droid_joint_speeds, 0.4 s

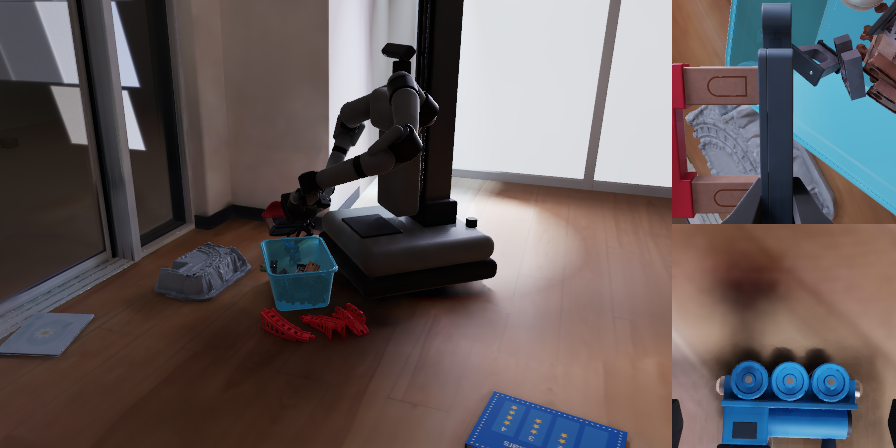R joints 23 80 -29 -110 56 -6 13, 315 -338 55, 62 8 -78, 11 -99 -1, 87. L joints -44 53 -62 -100 -49 -42 -20, 430 56 272, 5 -66 -75, -12 75 -66, 11. Torso joints 32. Base. Camera 893 1771 908, -32 -88 -34, -94 34 0

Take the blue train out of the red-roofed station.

[0.49, -0.51, 0.28, 0.70, -0.61, -1.28, -0.29, 0.02, 0.00, 0.00, 0.00, 0.00, 0.00, 0.00, 0.00, 1.00, 0.000, 0.000, 0.000, 0.000]
